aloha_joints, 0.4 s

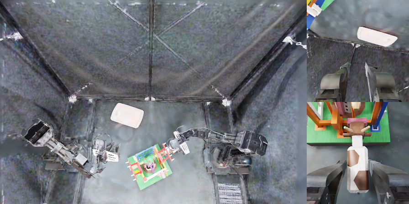R joints -26 -9 52 56 36 -98, 43 -148 73, -28 54 -79, 89 45 -1, 36. L joints -32 -17 38 57 85 -131, 34 184 232, 75 -36 -55, 23 93 -28, 30. Camera -197 -1 1249, 44 -2 -90, 2 -100 3
[-0.561, -0.301, 0.656, 0.990, 1.490, -2.289, 0.46, -0.456, -0.163, 0.913, 0.985, 0.629, -1.705, 0.55]

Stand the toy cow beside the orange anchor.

[-0.561, -0.301, 0.656, 0.990, 1.490, -2.289, 0.47, -0.438, -0.146, 0.910, 1.006, 0.610, -1.715, 0.00]
